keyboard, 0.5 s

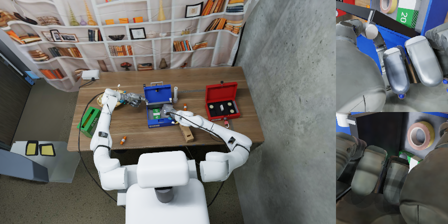R -6 1232 653, 26 79 55, 83 12 -55, 62, tips -62 -124 238, -61 -197 237, -27 -142 136, -6 -143 132, 16 -145 129. L -165 1174 720, 92 20 -34, -5 91 42, 16, tips -46 156 224, -45 182 225, -21 153 127, 0 156 123, 20 157 118. Camera 1345, -1 88 47, 100 1 0

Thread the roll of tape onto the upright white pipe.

R> a4 f7 w5 q1 z3 L> x16
